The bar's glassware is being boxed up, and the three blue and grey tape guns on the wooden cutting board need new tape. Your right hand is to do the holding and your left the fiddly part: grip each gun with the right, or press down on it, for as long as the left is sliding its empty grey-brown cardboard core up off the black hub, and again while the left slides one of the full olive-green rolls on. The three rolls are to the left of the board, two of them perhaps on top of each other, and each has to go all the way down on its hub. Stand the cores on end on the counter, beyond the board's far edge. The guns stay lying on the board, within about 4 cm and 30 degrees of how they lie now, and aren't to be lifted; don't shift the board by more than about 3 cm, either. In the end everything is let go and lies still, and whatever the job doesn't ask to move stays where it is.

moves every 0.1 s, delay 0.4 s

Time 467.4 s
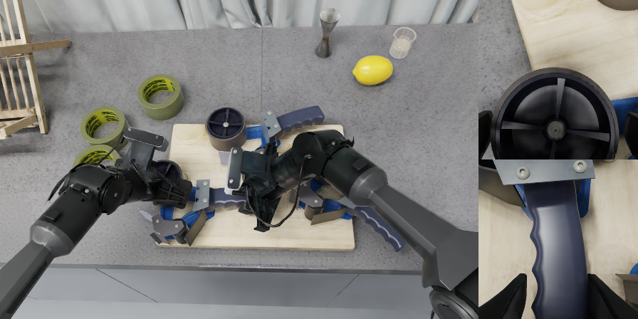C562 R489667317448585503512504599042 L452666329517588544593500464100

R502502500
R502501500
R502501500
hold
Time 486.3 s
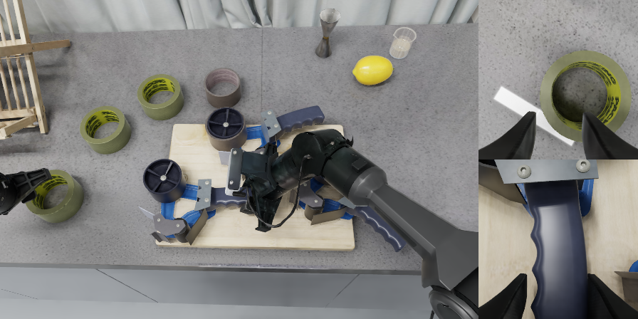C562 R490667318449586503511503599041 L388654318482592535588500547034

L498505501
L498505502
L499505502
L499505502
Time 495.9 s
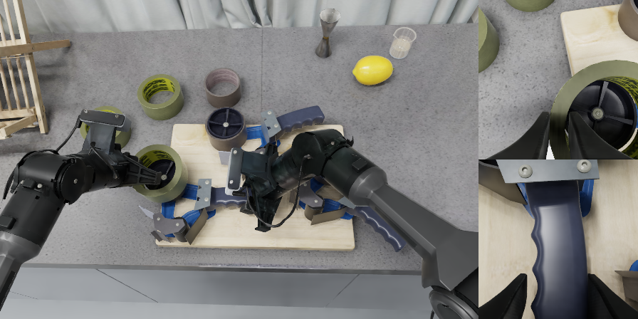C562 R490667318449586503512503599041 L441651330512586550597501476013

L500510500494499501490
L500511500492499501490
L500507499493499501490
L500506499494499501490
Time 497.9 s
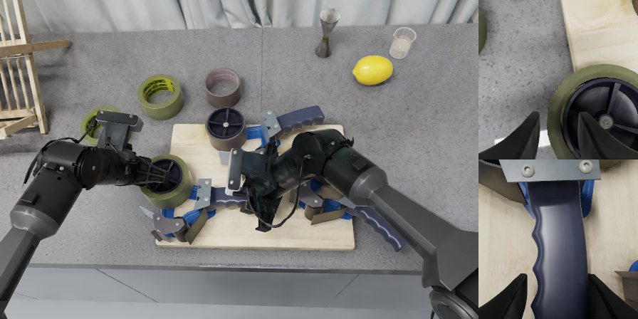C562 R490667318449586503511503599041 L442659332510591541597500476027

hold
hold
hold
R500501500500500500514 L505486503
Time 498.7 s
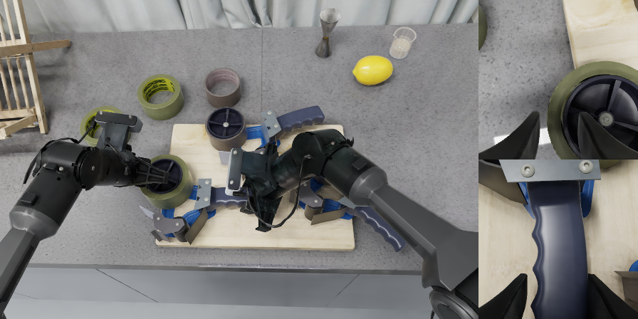C562 R490667318449586503511502599042 L442659332510591540597500477028

R509456499504501504500 L531496519504497499512
R513451503506500504500 L534498522506497500524
R516452506507500503500 L536497525507497499524
R516456506507500502500 L535498525507498499511
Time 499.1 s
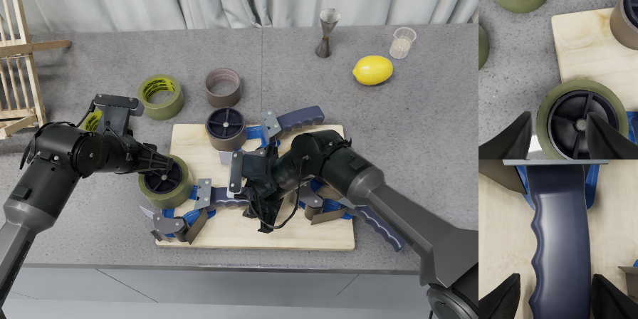C562 R491669317452587502509502600051 L446649333510590543597500477040

R520467516509499499500 L536498526508498499524
R523478525510498496500 L537497526509498499524
R524485529511497495500 L535496525509498499512
R525490532511497494500 L534499525508498499500
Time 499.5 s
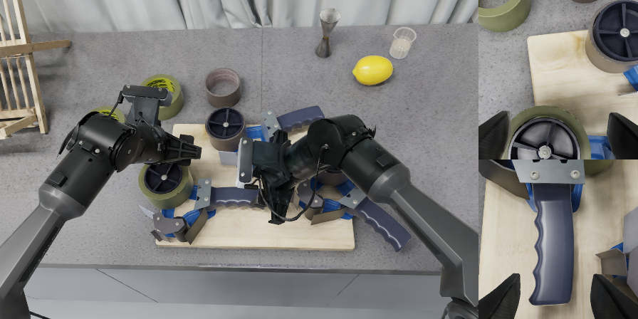C562 R496656319450586507508496600051 L459648339510588547598500480074

R525494534511496494500 L535502525508498500500
R524494534511497494500 L533504524508499500500
R524494535511497494500 L521500517506500500500
R525493536512497493500 L509495511505500500500
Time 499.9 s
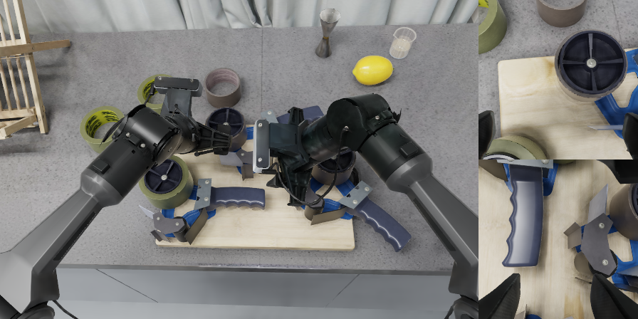C562 R504650326454588515504485599051 L471649345509585552598500483097

R524493535511497494500 L502491507505500500500
R525494536512497494500 L500489505505501500500
R525494536512497494500 L500490505504501500500
R524493535513497494500 L500490505504501500500
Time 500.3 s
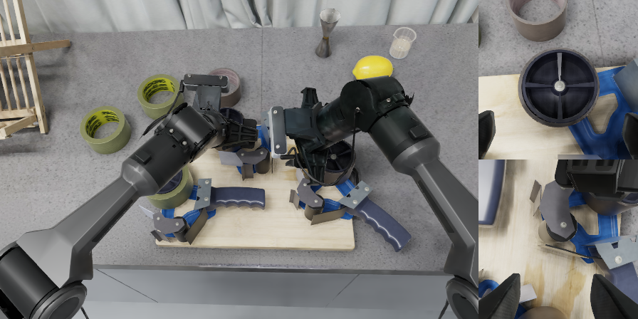C562 R512650336461589522498475597051 L481653350508583555599501484097

R516491528511498496500 L499491504504501500500
R513493524508499497500 L499494502503501500500
R511494521506499497500 L499496501
R511495520505500497500 L499497499
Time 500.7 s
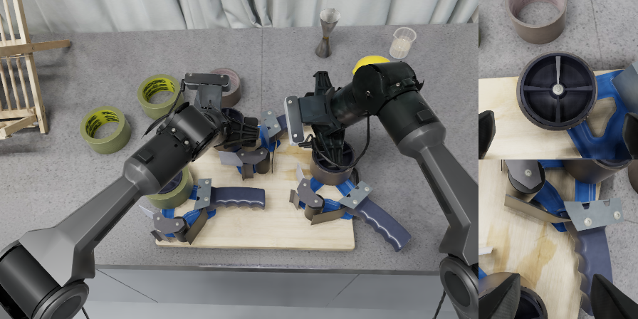C562 R521651346467590528490467594051 L481653351508583556599501485097

R511496517505500498500 L499498499
R509495514504500498500
R508493512504500498500
R507492512504501499500
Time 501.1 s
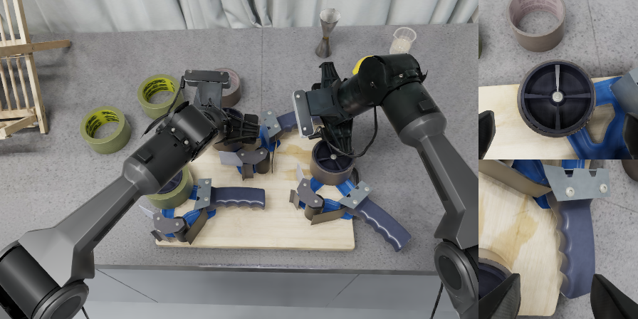C562 R525653352470590531485464592051 L481651352508581558599501484097

R507492510504501499500
R508492510504500499500
R507491509504500499500
R505490507504501499500
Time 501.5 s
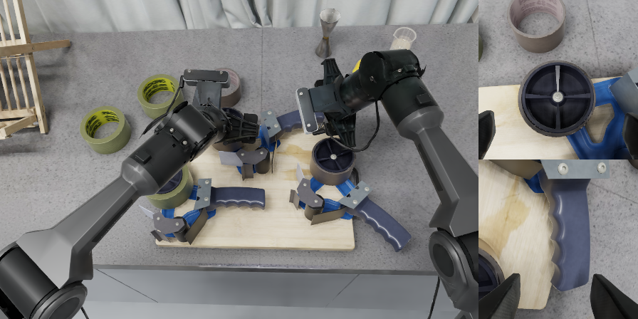C562 R527655356473591531482463591051 L481651352509581558599501484097

R504489504504501500500
R503488503504501500500
R502488503503501501500
R502488503503502501500
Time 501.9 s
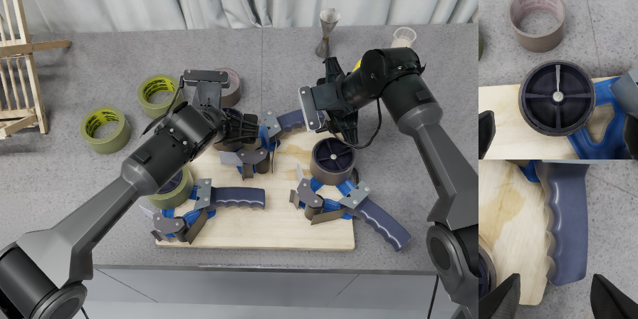C562 R529657358474591531481463591051 L481651352509581558599501484097

R502487503503502501500
R502489502503501501500
R502492501
R501494500
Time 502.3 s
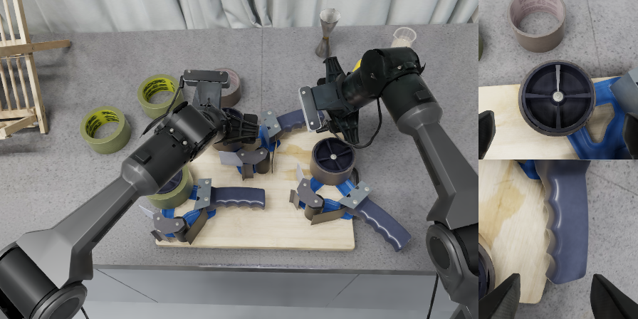C562 R529657358474591532480463591051 L481651352509581558599501484097

R500495500
R500497500
hold
hold
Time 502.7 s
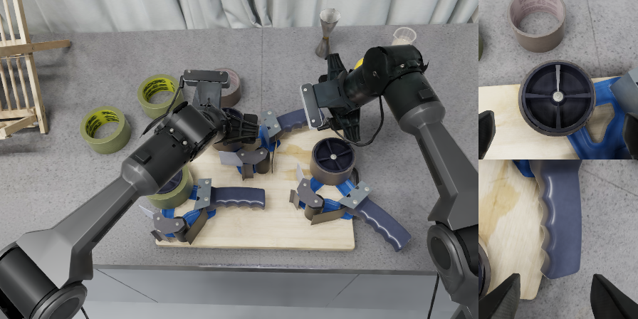C562 R530655359474591533481462590051 L481651352509581558599501484097

hold
hold
R494510506499501499500 L500512506
R490518510497501499500 L501521511
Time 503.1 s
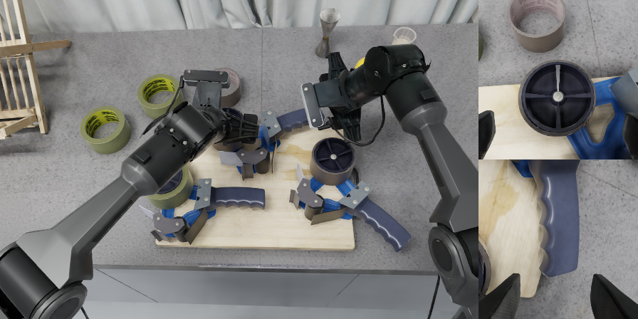C562 R530654359474590534481461590051 L481651352509581558599501484097

R489520511497501499500 L501523512
R489523510496500499500 L501523514
R491522508496499499500 L501521514
R492519507497499499500 L501519513
R493516505 L501517512
R494513503498499499500 L500514510
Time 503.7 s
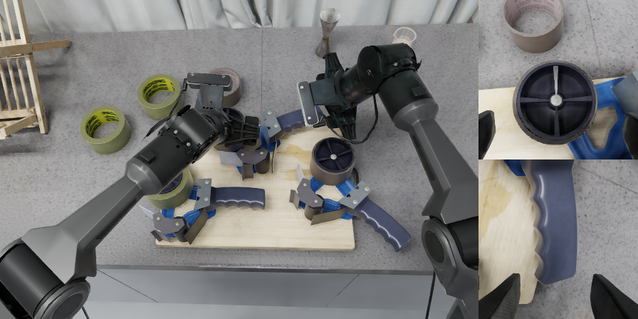C562 R529658361475591532483463591051 L482655354509580559598501483097

R495509502 L500510507
R495509502 L500509506
R494509502499499499500 L500509507
R494511503498499499500 L500510508
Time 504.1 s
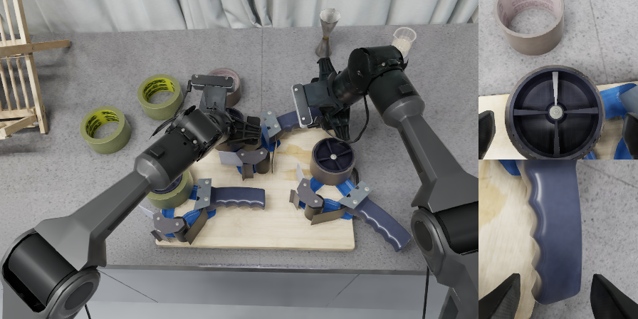C562 R528663363476593529482466593051 L482660357509581558598501483097

R495510503 L500509507
R496507501 L500506505
R497504499 L500503503
R497503498 L499502503
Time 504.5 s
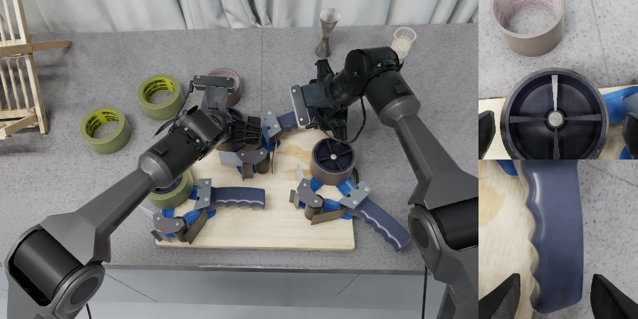C562 R527665364476593528482467593051 L482662358509581558598501483097

R497503498 L499502503
R497503498 L499502502
R498502498 L500502502
R499502499500500499473
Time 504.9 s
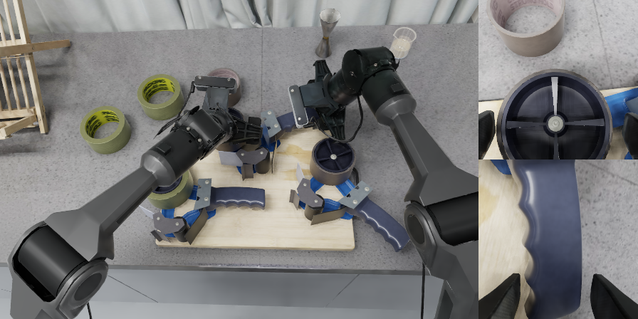C562 R527666365476593528482468593051 L482664359509581558598502483097

R500501499500500499473
R500500499500500500483
R500500499500500500483
R500500500500500500483
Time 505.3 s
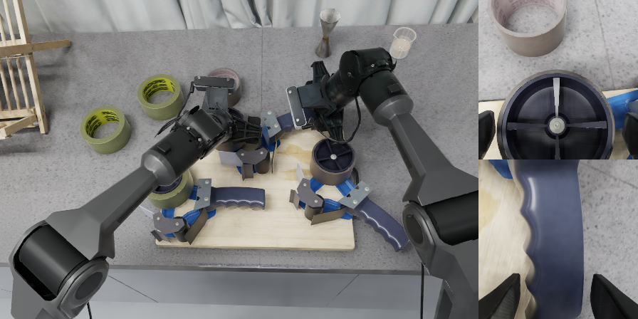C562 R526667364476593527481468593051 L482664360509581558599501483097

R501501500501500496490
R502501500502500493490
R502501500501500494490
R501501501501499496490
R501502501
R501502501
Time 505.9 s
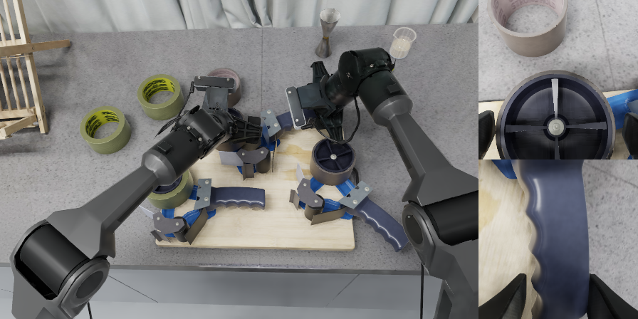C562 R526667364478594527482469593042 L482664360509581558599501484097

R501502501
R501502501
R501502501
R501502501
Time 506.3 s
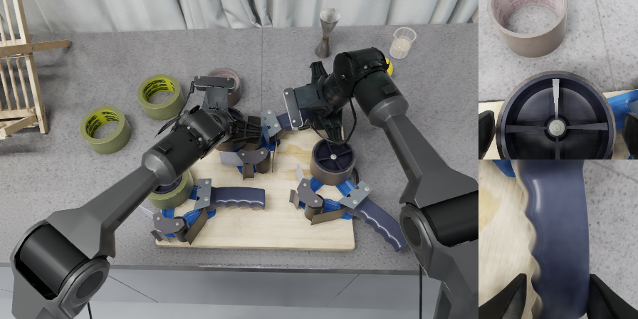C562 R526667364481594528482469593042 L482664360509581558599501484097

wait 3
L499499500500500500493
L498500501500500500493
L498500501500500500478
L499500501500500500481
L500500500500500500491
L500500500500501500491
L500500500500500500491
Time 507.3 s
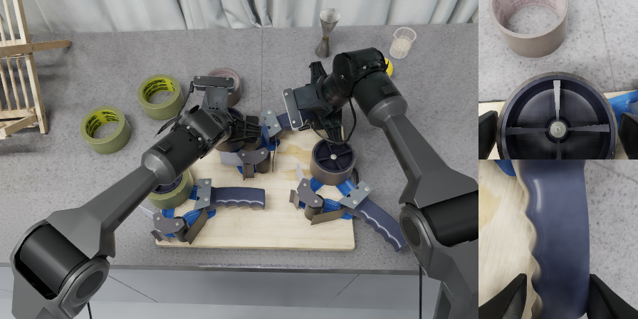C562 R526667364482594528480468593042 L482664360509581558599501484087

L499498501502501504490
L498497501503500507490
L498494501503500507490
L497491501502500504490
L498488500
L499485500
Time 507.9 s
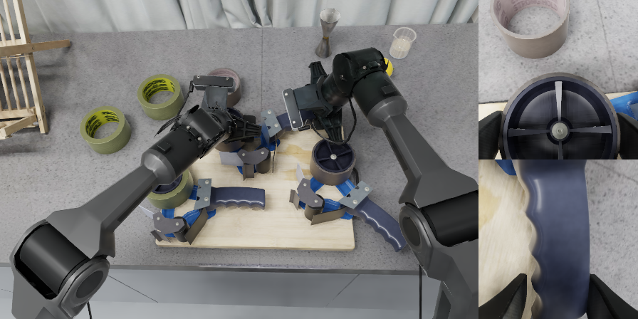C562 R526667364482594528480468593042 L482664360508580559599502484082

L499487500
L499491499
L499495499
L499495499
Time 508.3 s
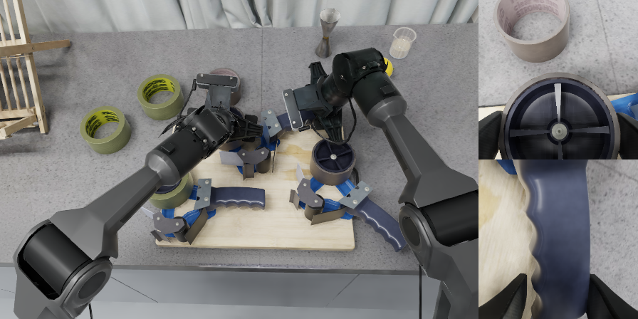C562 R526667364482594528480468593041 L482663361505580560598506484082

L499496499
L499496499
L499496499
L499496499
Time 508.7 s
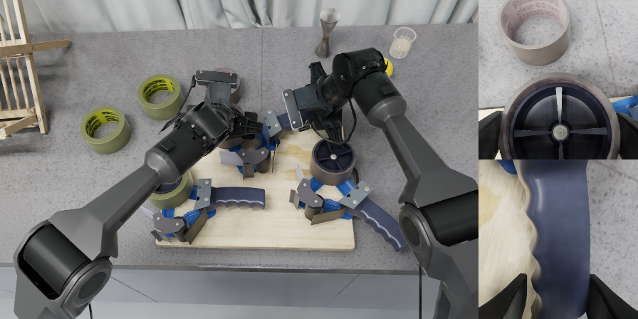C562 R526667364482594528480468593041 L482661361505580560599506484082

L499497499
L499497499
L499498499
hold
hold
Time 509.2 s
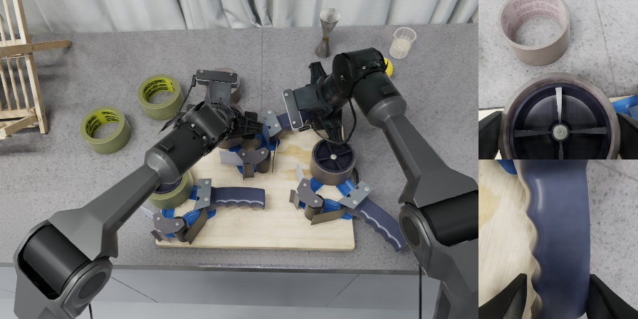C562 R526667364482594528480468593041 L482661361505580560598507484082

hold
hold
L500487500
L500473500
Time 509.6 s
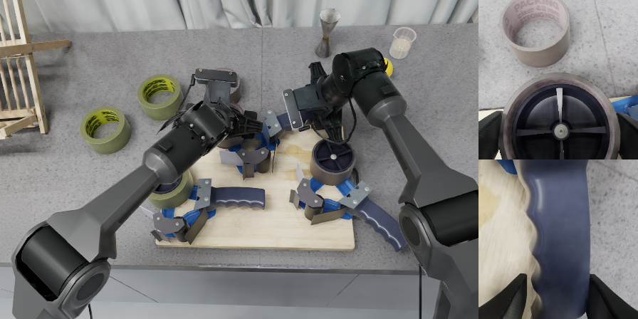C562 R526667364482594528480468593041 L482660361505579561598507484082

L500457500
L500448500
L493463513501500500490
L486484526501500500490
L487505526
L487512530500500500490
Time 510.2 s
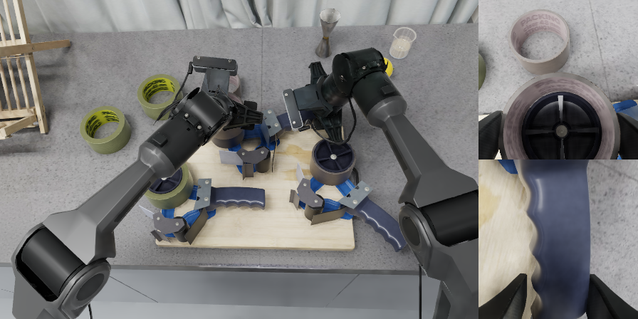C562 R526667364482594528480468593041 L482649361504579561598507484082

L487510534502500499490
L487506540504501498490
L491504533504501497490
L491503533505501497490
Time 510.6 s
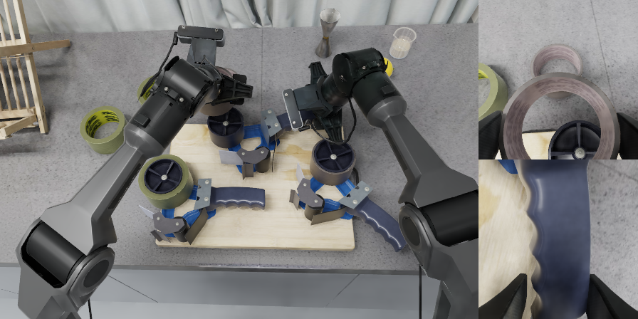C562 R526667364482594528480468593041 L477641368504577563599508485082

L490501536506501497490
L489500541507502496490
L491499533506502496490
L491499533506501496490
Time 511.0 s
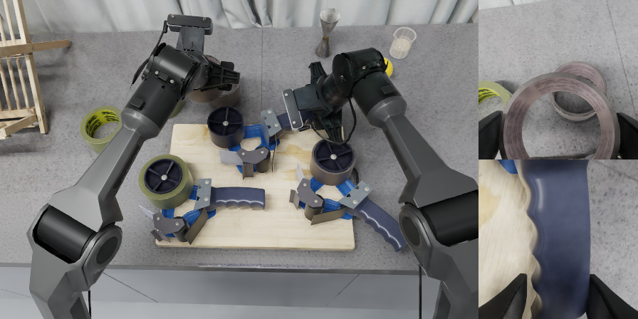C562 R526667364482594528480468593041 L471643378502576565599509486082

L490497536507501496490
L488495541508502496490
L491495532507502496490
L491501530506501496490
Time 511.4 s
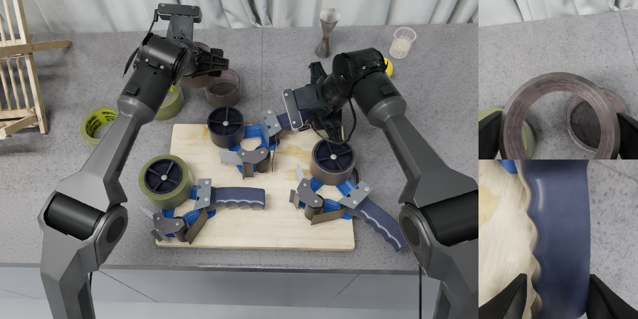C562 R526667364482594528480468593041 L467644388503574567599508486082

L491506531506501496490
L491509533506502496490
L492516530505502496490
L492520527505501496490
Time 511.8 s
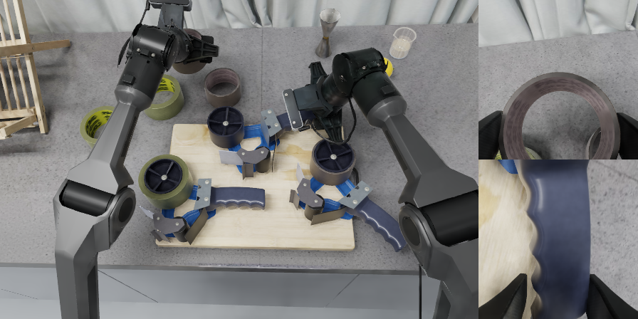C562 R526667364482594528480468593041 L461646400504570571599508487082

L496518523505501496490
L500518519504502496490
L502519515502502496490
L504513510501502496490
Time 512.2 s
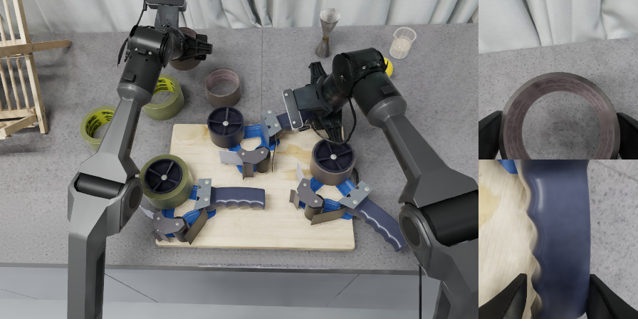C562 R526667364482594528480468593041 L457655409504570571599508487082

L505506507501501496490
L506496505502501496490
L506496503502501496490
L505495502502501496490
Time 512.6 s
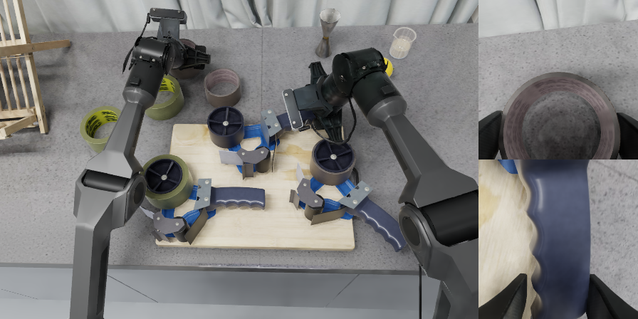C562 R526667364482594528480468593041 L454668414503572569599509486082

L505495502502501496490
L506496502502501496515
L505495502502501496515
L505494502502501497510
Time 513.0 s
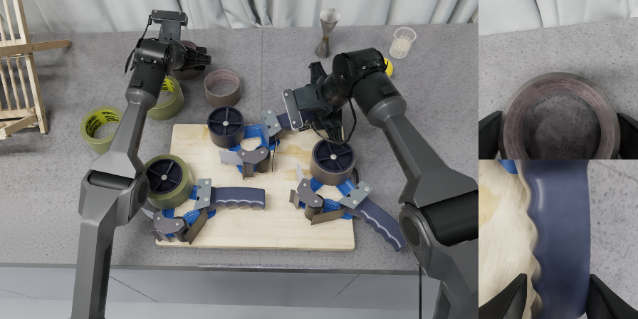C562 R526667364482594528480468593041 L454669415503572569599509486082

L503490502503500498500
L502490502503500499500
L501492502
L500476496503500499500
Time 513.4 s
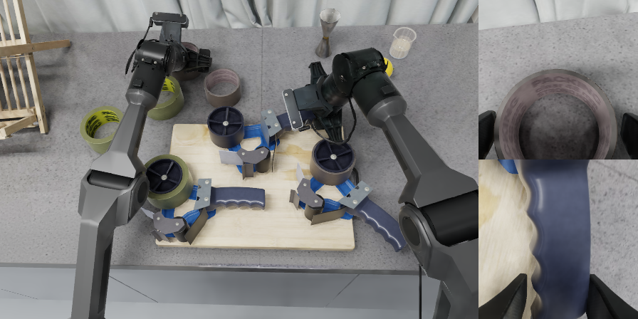C562 R526667364482594528480468593041 L455670415504573568599508486095

L499459490504500499500
L491446482504498498500
L483441476502496498500
L475460470498495498489
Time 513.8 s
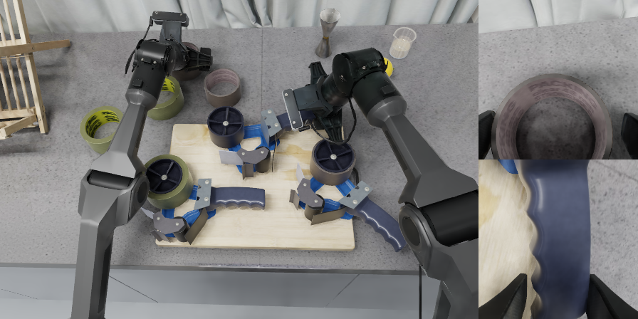C562 R526667364482594528480468593041 L455669415506572569599506485096

L470480466494494498489
L469496465492493498495
L479502478494495498500
L480505478495495498488
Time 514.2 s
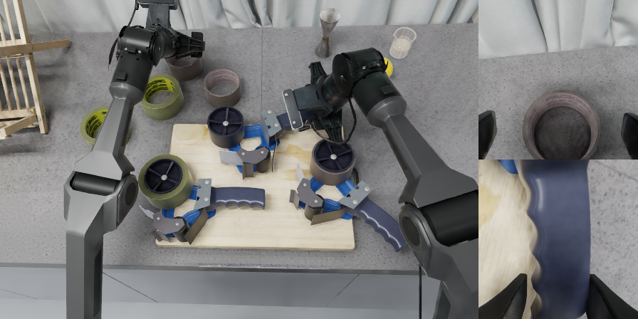C562 R526667364482594528480468593041 L453654412506568573599506487096

L478507474494495498488
L474509469493494498494
L479508478494495499500
L479509477494495499487
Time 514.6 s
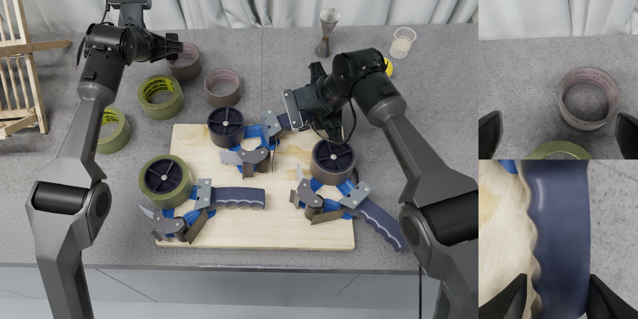C562 R526667364482594528480468593041 L443646401502572569600504493083

L477512474492495498487
L473514468491494498493
L479514476492496499500
L479515475491496499487
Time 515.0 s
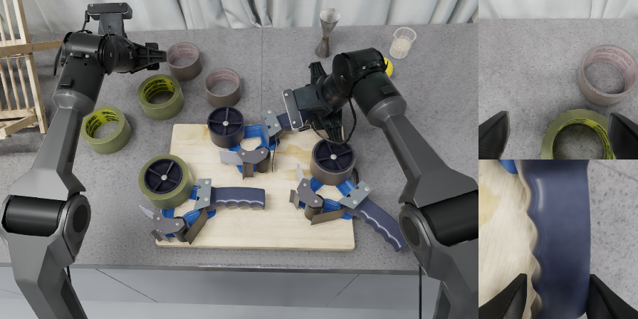C562 R526667364482594528480468593041 L435645392499575566600503498071

L478518471490496499488
L473520466488495498494
L480519474489496499500
L480521474489497499488
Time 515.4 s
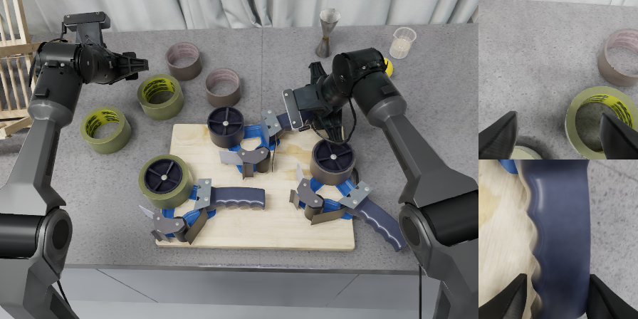C562 R526667364482594528480468593041 L427644384497578563600501503058

L478524470488496498489
L476526467487496498495
L481525474488496498500
L485528478489497498495
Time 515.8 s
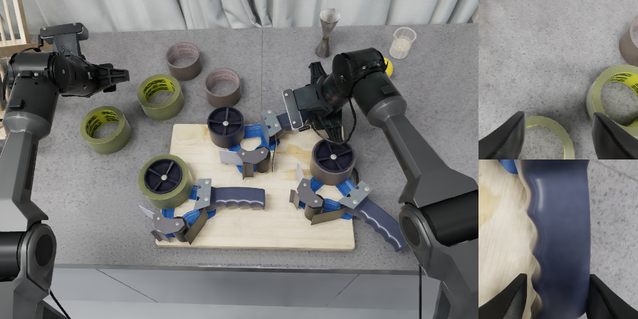C562 R526667364482594528480468593041 L419644375495581559600501508046

L488531481490498498495
L489532483491498498500
L491530487492498498500
L493527490493499498500
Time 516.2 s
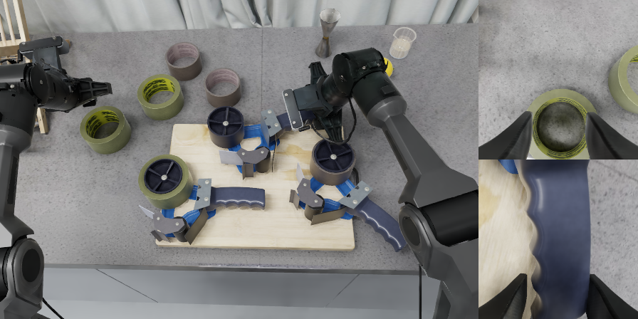C562 R526667364482594528480468593041 L411645366492584554599501513038

L495525492493499498500
L496525493493499498500
L496525493492499498500
L496525493492499498500
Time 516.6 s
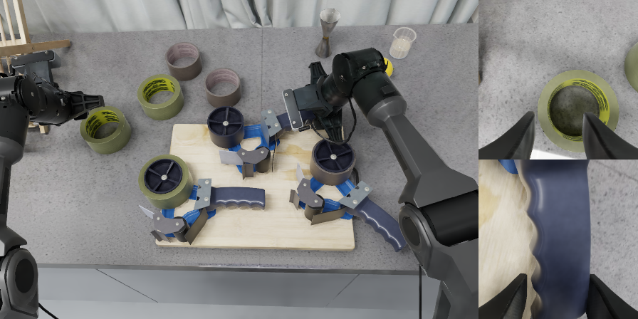C562 R526667364482594528480468593041 L407649361491585551599501515035

L496525493492499497500
L498524494493499497500
L499522496493500498500
L501521498493500498500
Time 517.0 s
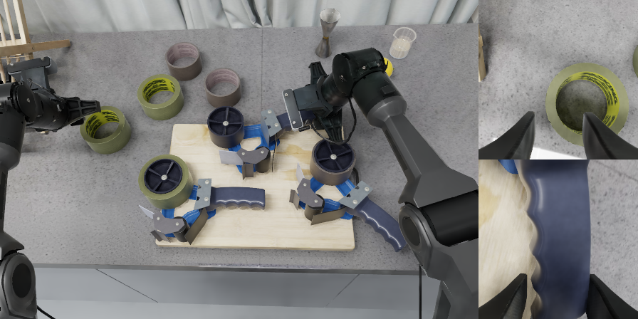C562 R526667364482594528480468593041 L405650359491586550599501516035

L501521499493500498500
L501521499493500498500
L501521499493500498500
L501520499494500498500
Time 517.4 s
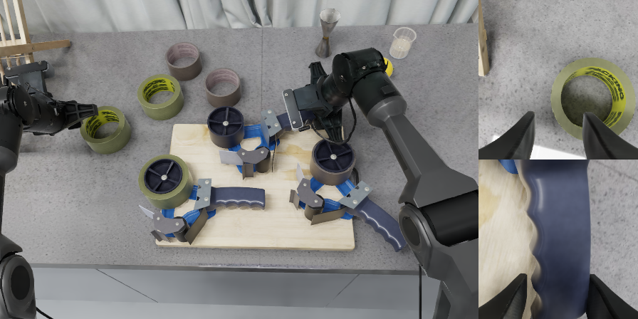C562 R526667364482594528480468593041 L404651358491586550599501517035

L501516498495500498500
L501510497496500499500
L501505498
L500502499
hold
